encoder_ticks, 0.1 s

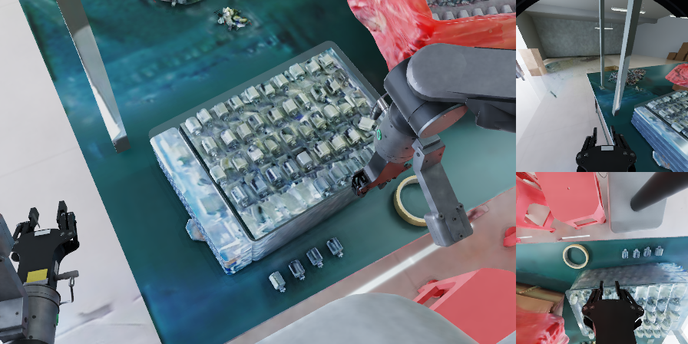R joints 105 83 -120 -125 -20 -40 72, 286 -294 136, 6 0 -100, 10 100 0, 27. L joints 10 34 17 -125 -34 32 14, 469 151 181, 88 -29 -37, -31 -95 0, 33. Camera 100 19 841, 38 -22 -90, -50 -87 0
3242,2989,688,622,1818,1596,2865,27,2162,2432,2237,630,1655,2413,2211,33

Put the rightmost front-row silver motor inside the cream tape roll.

3273,3064,709,684,1789,1540,2860,27,2162,2432,2237,630,1655,2413,2211,34
